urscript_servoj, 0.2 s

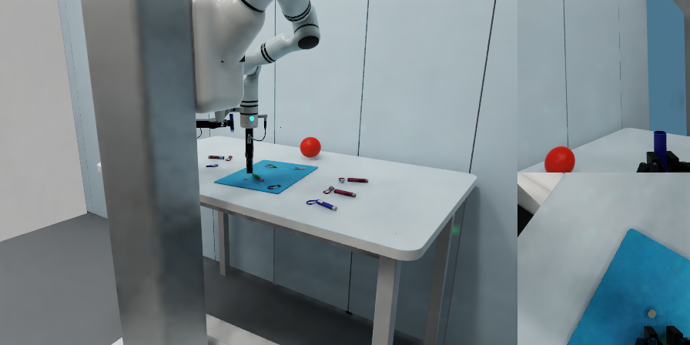R joints 78 118 -161 -69 -115 -64 147, 214 13 40, 0 1 -100, 83 56 0, 16. L joints 8 -111 105 38 33 83 -29, 264 132 172, 62 -78 0, -78 -62 0, 12. Camera -765 -737 390, 78 57 -28, 59 -81 -1
servoj([1.3563, 2.0550, -2.8090, -1.2116, -2.0008, -1.1095, 2.5639]) # right
rq_move(189) # right
servoj([0.1453, -1.9414, 1.8370, 0.6606, 0.5765, 1.4557, -0.5128]) # left
rq_move(207) # left

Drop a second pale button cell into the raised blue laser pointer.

servoj([1.3486, 2.1116, -2.8240, -1.1386, -2.0148, -1.0828, 2.5523]) # right
rq_move(193) # right
rq_move(255) # left
